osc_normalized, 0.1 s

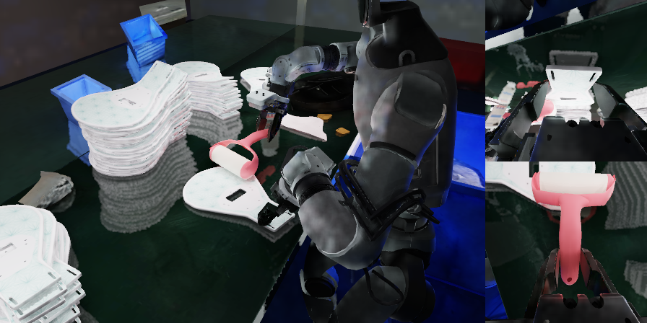R 231 -197 60, 24 40 -89, 82 -56 -3, 28. L 183 48 23, 39 -27 -88, 55 83 -1, 69. Camera 146 632 521, 14 -83 -54, -99 -17 0

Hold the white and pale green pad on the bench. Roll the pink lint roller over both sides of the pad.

[0.000, 0.003, -0.003, 0.000, 0.000, 0.000, 0.47, 0.000, 0.000, 0.000, 0.002, 0.009, -0.001, 0.30]
